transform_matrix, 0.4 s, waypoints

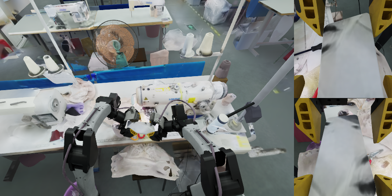R 323 -59 164, 23 85 -47, 97 -25 1, 70. L 348 12 161, -20 -78 -60, -97 25 0, 90. Camera -52 -22 871, 64 -4 -77, -8 -100 -2
right matrix: 0.108 0.967 0.231 0.323 0.462 -0.255 0.850 -0.059 0.880 0.015 -0.474 0.164; gripper: 0.070
left matrix: -0.147 -0.969 -0.198 0.348 -0.578 0.247 -0.777 0.012 0.802 0.000 -0.597 0.161; gripper: 0.090

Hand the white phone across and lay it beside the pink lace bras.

right matrix: 0.108 0.967 0.230 0.322 0.461 -0.254 0.850 -0.059 0.881 0.014 -0.473 0.165; gripper: 0.045
left matrix: -0.141 -0.969 -0.201 0.340 -0.571 0.245 -0.784 0.009 0.809 0.004 -0.588 0.164
